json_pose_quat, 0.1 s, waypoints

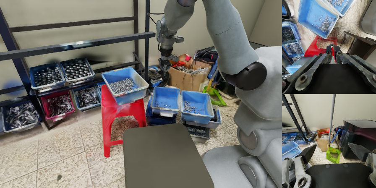R 420 -320 523, 92 28 -28, 29 -96 0, 101. L 348 387 517, 1 1 -100, -96 -26 -2, 7. Camera -426 630 984, 80 -11 -59, -14 -99 0
{"right": {"position": [0.420, -0.320, 0.523], "rotation": [0.087, -0.792, -0.120, -0.593], "gripper": 0.101}, "left": {"position": [0.348, 0.387, 0.517], "rotation": [0.009, -0.794, 0.607, -0.002], "gripper": 0.007}}

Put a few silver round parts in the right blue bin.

{"left": {"position": [0.358, 0.299, 0.476], "rotation": [0.003, -0.761, 0.649, 0.001], "gripper": 0.000}}
